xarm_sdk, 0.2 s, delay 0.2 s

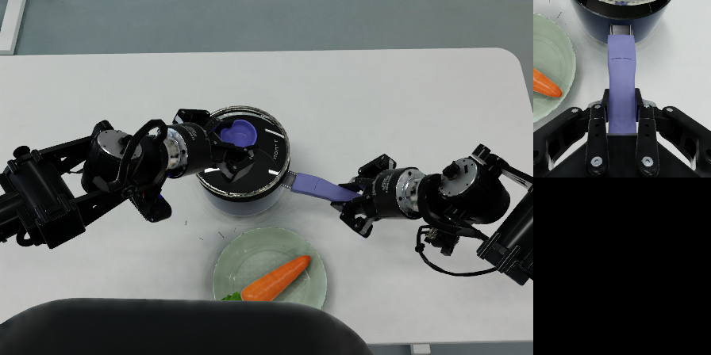R 410 -171 95, 28 51 -82, 92 -39 7, 31. L 486 -2 158, 50 -57 -65, 75 66 -1, 58. Camera 78 -50 924, 40 1 -91, 2 -100 0
right.set_servo_cartesian([410.2, -171.0, 95.3, 175.1, -34.9, 69.7])
right.set_gripper_position(299)
left.set_servo_cartesian([486.2, -2.5, 158.5, -179.1, 49.5, 132.3])
left.set_gripper_position(561)

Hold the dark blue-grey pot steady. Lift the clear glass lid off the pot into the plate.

right.set_servo_cartesian([410.4, -170.9, 95.4, 175.2, -34.9, 69.7])
right.set_gripper_position(0)
left.set_servo_cartesian([483.6, 12.4, 202.8, -179.3, 49.9, 132.0])
left.set_gripper_position(163)
